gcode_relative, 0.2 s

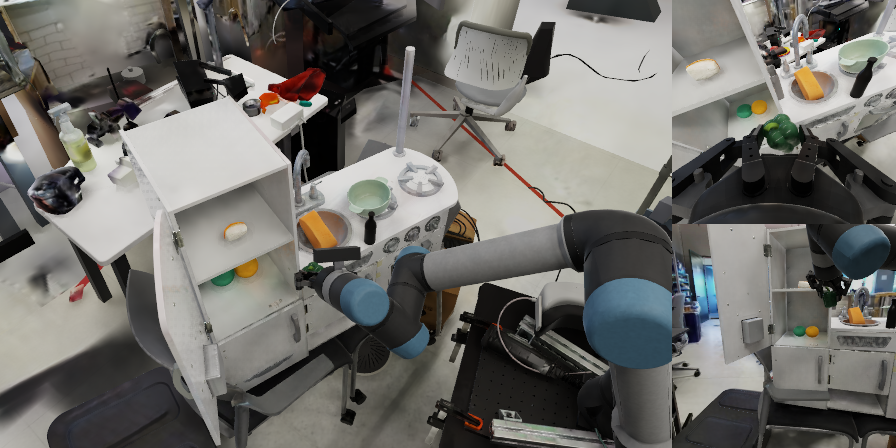R 701 79 394, 60 -49 -63, -74 -64 -22, 49. Camera 371 689 1312, 28 -62 -74, -91 -42 0

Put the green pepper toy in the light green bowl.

G91 G1 X-17.6 Y-6.7 Z19.5 A1.0 B0.9 C1.9 S9.4
